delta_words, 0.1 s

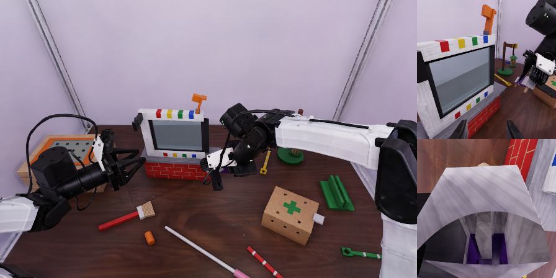R 63 527 499, -25 90 37, -20 -42 89, 22. L -196 441 460, 80 2 60, 60 0 -80, 38. Camera 663, -1 64 77, 100 1 0

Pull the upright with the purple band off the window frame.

R right 11 down 26 near 5 tipaway 6 ccw 1 tipright 13 close 10 L right 0 tipaway 0 open 1
